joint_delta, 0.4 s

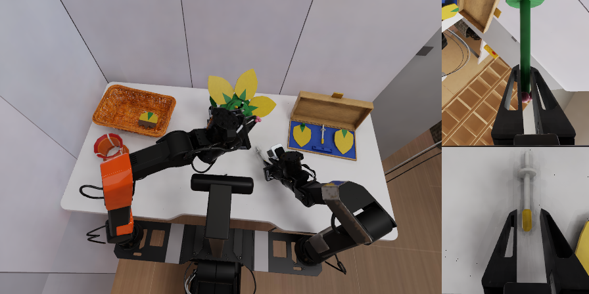R joints 31 90 -22 -31 -2 0, 293 -162 36, 67 38 -64, 49 -87 0, 20. L joints -66 107 -115 27 26 -139, 280 -70 326, 73 -59 -35, 62 36 70, 9. Camera -106 -4 889, 46 2 -89, 8 -100 1

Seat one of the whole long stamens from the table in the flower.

R495562532412506492501 L530484582433472510491
